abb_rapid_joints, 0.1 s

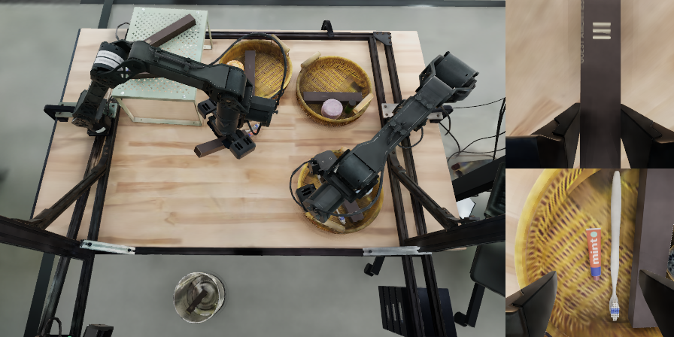R joints 44 110 83 -67 3 111, -227 -209 85, 9 1 -100, 38 -93 3, 62. L joints -8 128 108 -78 6 -46, -77 70 80, -9 15 -98, -78 -62 -2, 27. Camera -438 -11 854, 34 0 -94, 0 -100 0
T_ROB_R: MoveAbsJ [44.2,109.5,82.8,-67.2,3.4,111.3], vmax, fine, tool0;
T_ROB_R: g_MoveTo 62.4;
T_ROB_L: MoveAbsJ [-8.2,128.0,107.8,-78.4,6.5,-45.9], vmax, fine, tool0;
T_ROB_L: g_MoveTo 27.1;

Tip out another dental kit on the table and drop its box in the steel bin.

T_ROB_L: MoveAbsJ [-6.0,132.6,116.4,-86.8,10.1,-43.0], vmax, fine, tool0;
T_ROB_L: g_MoveTo 22.4;
